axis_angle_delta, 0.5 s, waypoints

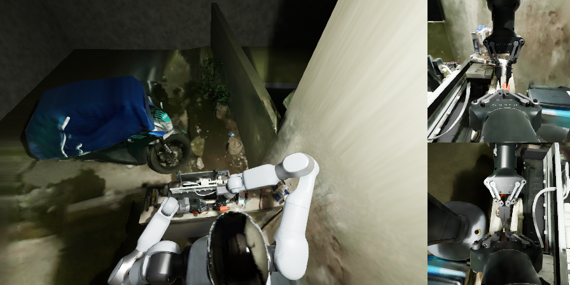R 325 7 88, -7 34 -94, 98 18 -1, 13. L 326 24 83, 16 -88 -45, -98 -18 0, 2. Camera -46 65 1226, 62 -4 -79, -3 -100 3

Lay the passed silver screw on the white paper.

right position: 1.8 -14.0 2.0; rotation: -0.35 0.18 -0.92 23.6; gripper: 1.3
left position: -2.1 13.4 -0.1; rotation: -0.18 -0.08 0.98 14.2; gripper: 0.0
